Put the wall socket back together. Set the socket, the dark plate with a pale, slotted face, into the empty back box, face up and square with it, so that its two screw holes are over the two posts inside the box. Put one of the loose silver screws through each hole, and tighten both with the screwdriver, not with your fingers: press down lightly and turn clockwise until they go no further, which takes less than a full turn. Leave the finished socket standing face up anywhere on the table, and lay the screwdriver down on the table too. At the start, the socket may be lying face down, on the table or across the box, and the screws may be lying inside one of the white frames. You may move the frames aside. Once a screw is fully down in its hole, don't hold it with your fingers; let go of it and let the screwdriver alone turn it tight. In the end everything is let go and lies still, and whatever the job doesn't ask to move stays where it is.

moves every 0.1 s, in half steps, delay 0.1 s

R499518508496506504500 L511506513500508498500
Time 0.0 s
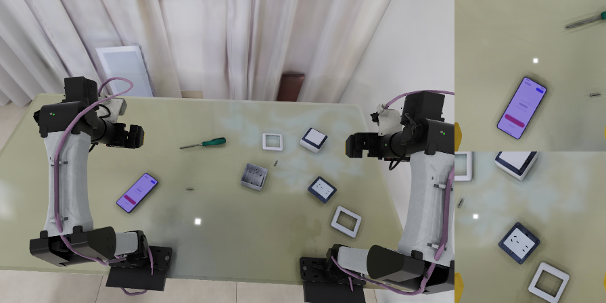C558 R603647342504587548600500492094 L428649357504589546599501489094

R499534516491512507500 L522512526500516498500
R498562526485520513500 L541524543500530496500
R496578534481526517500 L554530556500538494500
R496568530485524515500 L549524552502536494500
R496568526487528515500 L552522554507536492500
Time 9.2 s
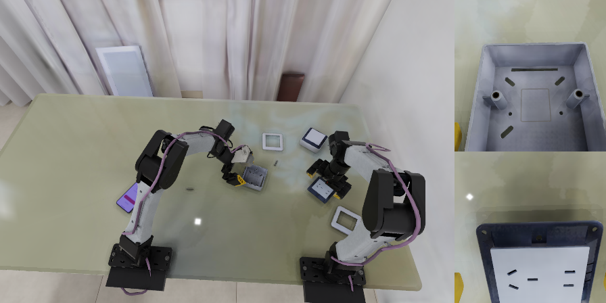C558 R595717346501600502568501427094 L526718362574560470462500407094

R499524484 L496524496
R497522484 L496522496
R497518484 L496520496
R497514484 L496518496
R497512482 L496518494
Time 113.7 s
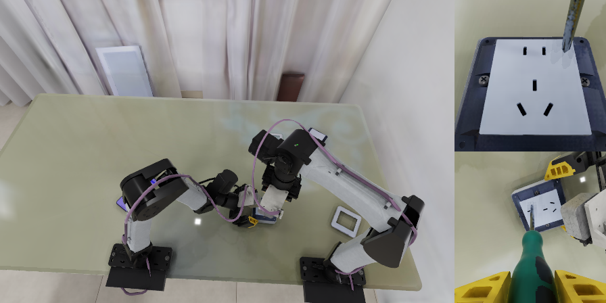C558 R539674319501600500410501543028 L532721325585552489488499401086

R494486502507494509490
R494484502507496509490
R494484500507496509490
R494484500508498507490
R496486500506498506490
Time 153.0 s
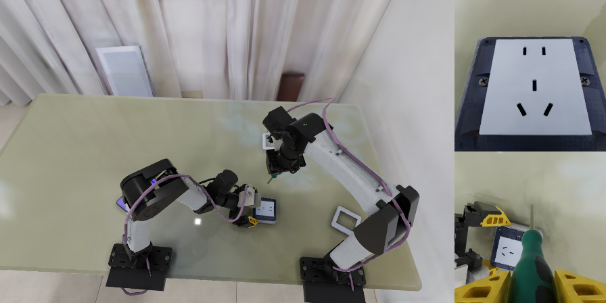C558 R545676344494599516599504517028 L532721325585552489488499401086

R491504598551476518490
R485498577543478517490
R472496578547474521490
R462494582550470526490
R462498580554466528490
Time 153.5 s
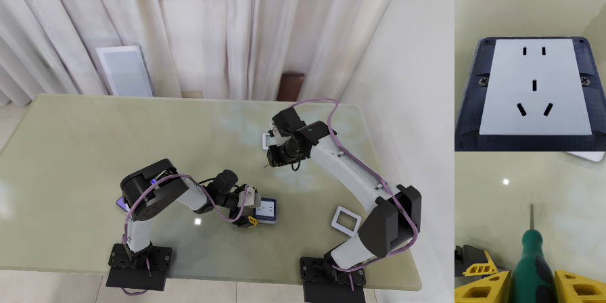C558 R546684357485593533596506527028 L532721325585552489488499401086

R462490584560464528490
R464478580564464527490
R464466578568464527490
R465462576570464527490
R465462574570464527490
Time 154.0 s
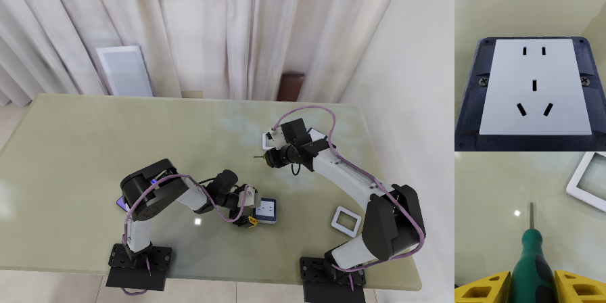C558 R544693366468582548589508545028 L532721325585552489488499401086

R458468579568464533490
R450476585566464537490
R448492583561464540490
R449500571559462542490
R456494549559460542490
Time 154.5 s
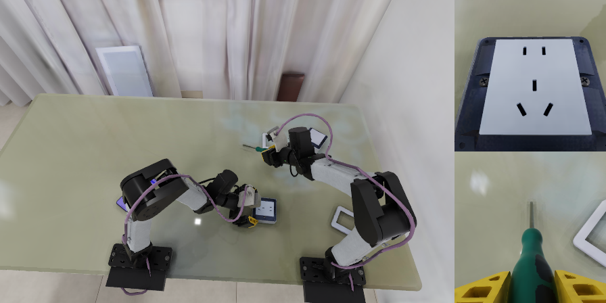C558 R541702377448561560579509560028 L532721325585552489488499401086

R464492532559458542490
R474490504561456538490
R479486488562456534490
R479468484552464526490
R477466490543474517490
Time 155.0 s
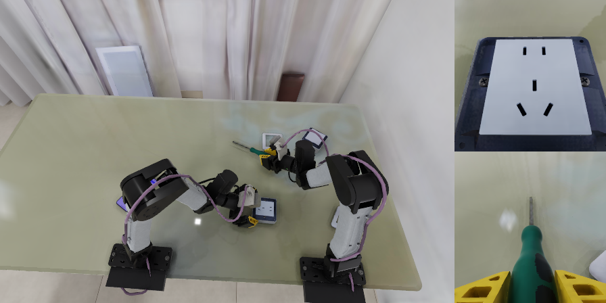C558 R540714380426535558565511575028 L532721325585552489488499401086

R478466498535482510490
R484478501528488508490
R488488499522490506490
R490488499518492503490
R490488501518494503490
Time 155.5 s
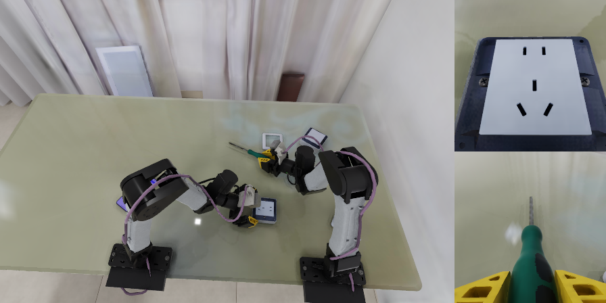C558 R538716379421526556559506581028 L532721325585552489488499401086

R492488501516494503490
R492492501516494503490
R492490501514494503490
R492490503516496503490
R492488503514496503490
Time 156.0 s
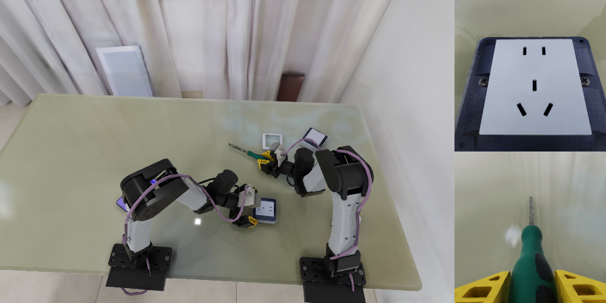C558 R538718379421524556558505581028 L532721325585552489488499401086

R492486503512496503490
R492484501510496503490
R492484501510496501490
R492484501510496501490
R492484501510496501490
R494484502508496503490
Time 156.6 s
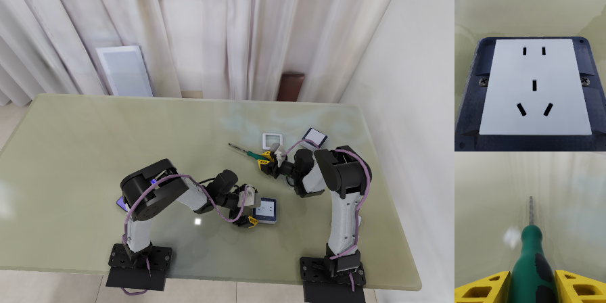C558 R538718379420523556558504581028 L532721325585552489488499401086

R496484504508496503490
R496488504506498502490
R496492502
R498494504
R500496504
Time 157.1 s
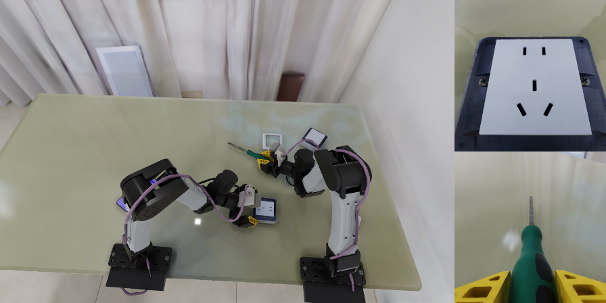C558 R538717379420521556557501582028 L532721325585552489488499401086

hold
hold
hold
hold
R500502500500500500522 L500500500500500500514
R500502500500500500522 L500500500500500500509
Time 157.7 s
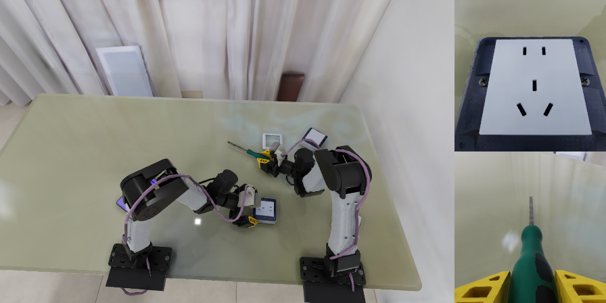C558 R537716379419520556557501582029 L532721325585552489488499401087

R500502500500500500520 L500500500502500498507
R502506498 L502496502
R502508496 L504496502
R500508496 L506494504
R500506496 L506492504
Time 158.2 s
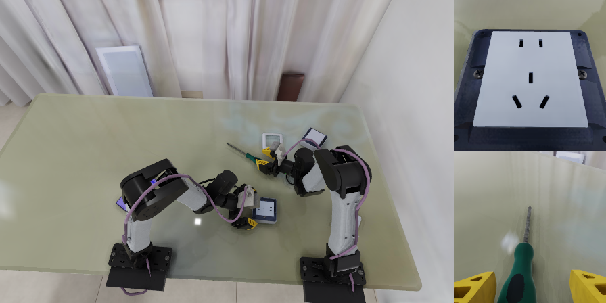C558 R537715380419519556557500582049 L531722325584553489488498401094

R500506496 L506494504
R502504498 L492490503
R500504498 L478486504
R500486498 L454466505
R500468498 L439440512
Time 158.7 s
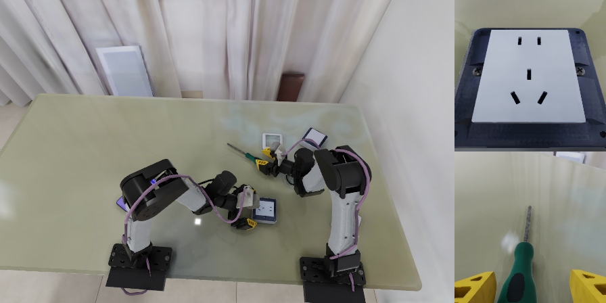C558 R537716380419519556557500582049 L529722325584553489489498401094

R500436498 L431416513
R500402498 L427414505500506498500
R500406498 L442446492496508504500
R502436496 L457476483493508508500
R502472494492500497500 L471498478491508509500
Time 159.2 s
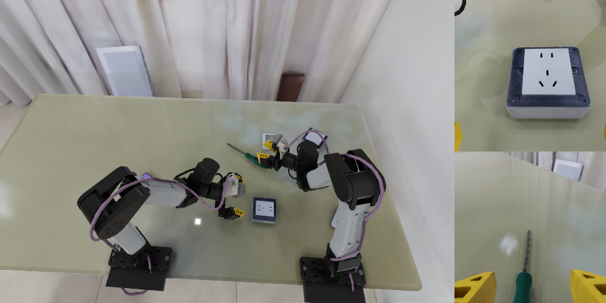C558 R537703380419518556557498582049 L519706330587548494491503400094

R502484494492500497500 L477500484493506508500
R500474496 L481490491496504504500
R500462500 L482482495
R500458500 L484480495
R500456502 L486480495
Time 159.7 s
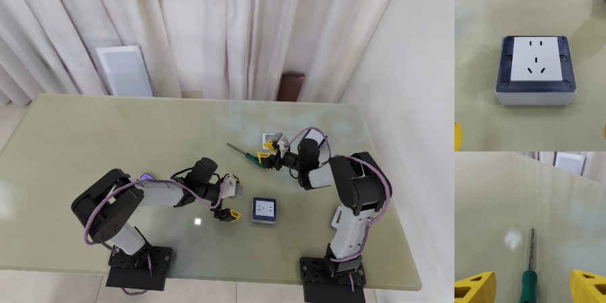C558 R537702379419522555557503582049 L516707328585552491489499401094

R500462502 L490482495
R500466504 L492484495
R500470504 L494486496
R500470506506500500500 L496484498
R500468506508500501500 L496484498
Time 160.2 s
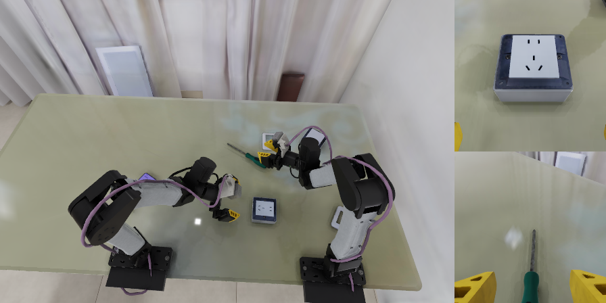C558 R537701379420523555557504582049 L515706328585552490489498401094

R500468506508500501500 L496484498
R500470506508500501500 L498486500
R500480504 L500490500
R500494502 L502494500
L502496502
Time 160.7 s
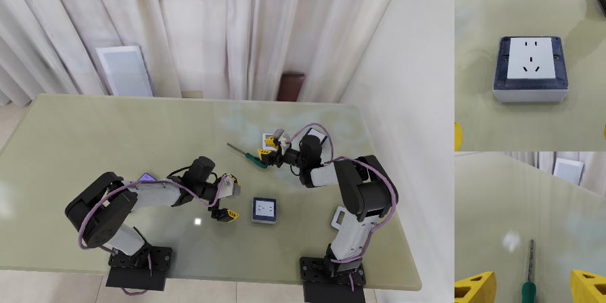C558 R537696379419520556557501582049 L514705327585552489488498401094

L504494504
L502496502
hold
hold
hold
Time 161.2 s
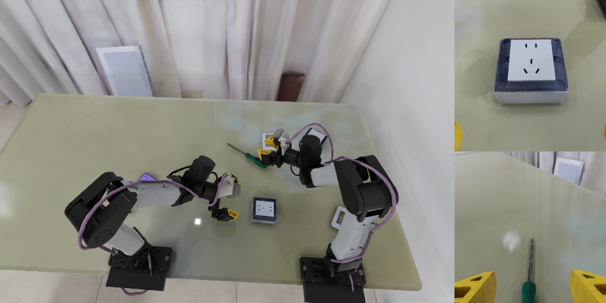C558 R537697379419521555557501582049 L514704327585552489488499401094

hold
hold
hold
hold
hold
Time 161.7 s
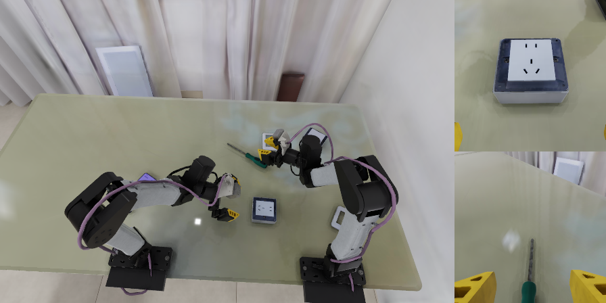C558 R537697379419521555557501582049 L514704327585552489488499401094

hold
hold
hold
hold
hold
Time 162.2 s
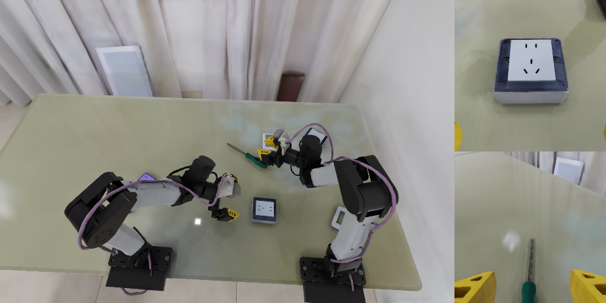C558 R537697379419521555557501582049 L514704327585552489488499401094

done
